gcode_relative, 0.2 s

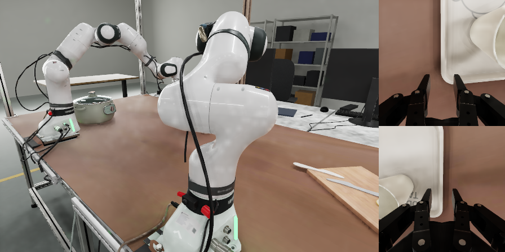R 633 -80 77, 2 18 -98, -23 -96 -18, 36. L 642 249 63, -5 -17 -98, -24 -96 17, 36. Camera -379 -819 469, 68 66 -33, 70 -72 0

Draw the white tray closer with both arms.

T1 G91 G1 X-0.1 Y2.0 Z-6.6 A0.0 B0.0 C0.0 S35.7
T2 G91 G1 X-0.2 Y-0.8 Z-3.5 A0.0 B0.0 C0.0 S35.8
